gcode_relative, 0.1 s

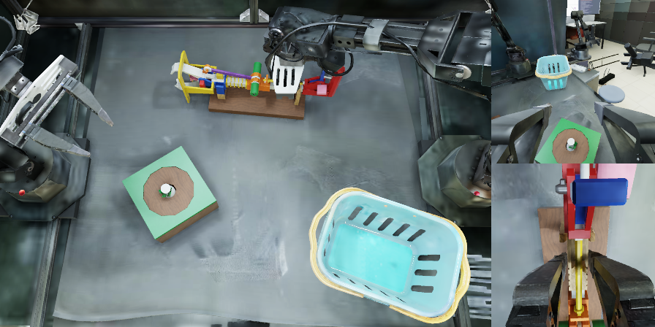R 204 -81 70, -1 -16 -99, -100 8 0, 19. L -17 241 302, -48 -84 -26, -86 51 -3, 52. Camera -248 -5 862, 32 2 -95, 2 -100 -2

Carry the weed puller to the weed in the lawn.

T1 G91 G1 X0.0 Y0.0 Z0.0 A0.2 B-0.1 C0.0 S0.0
T2 G91 G1 X0.0 Y0.0 Z0.0 A0.0 B0.0 C0.0 S52.1
